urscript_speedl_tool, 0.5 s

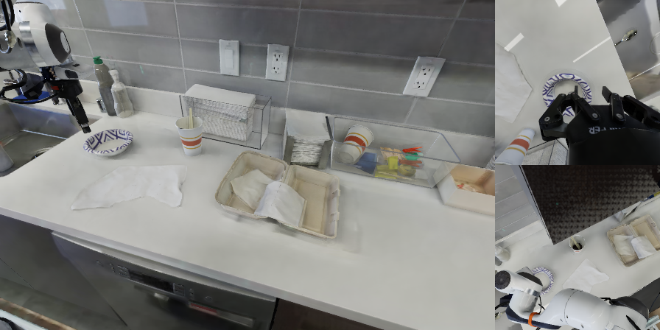R -537 417 713, 1 100 -1, -64 1 77, 62. Camera 667, 2 62 78, 100 -3 0

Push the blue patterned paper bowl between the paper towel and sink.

speedl(in_tool([-0.051, -0.076, 0.043, 0.01, 0.00, -0.02]), a=5)
rq_move(77)
